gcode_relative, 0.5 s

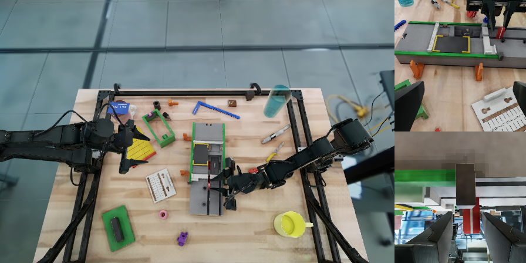R -89 -46 74, 4 85 -53, -100 5 1, 26. L 12 198 179, 2 -84 -54, -100 -2 0, 81. Camera -262 10 937, 42 0 -91, 0 -100 -1

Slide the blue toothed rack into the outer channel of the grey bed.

T1 G91 G1 X-0.2 Y-9.1 Z4.4 A0.0 B0.0 C0.0 S26.2
